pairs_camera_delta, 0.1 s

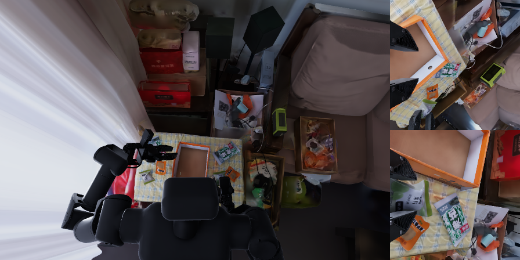R 135 260 1288, -7 -36 93, 99 -10 4, 48. L -109 111 1232, 77 2 64, 53 55 -65, 44. Camera 1417, 0 -33 -94

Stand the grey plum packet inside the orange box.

R: position x=+0 y=-1 z=-5 rotation rx=-0.2 ry=+0.0 rz=+0.1 grip=-12 | L: position x=+0 y=+0 z=+0 grip=-1
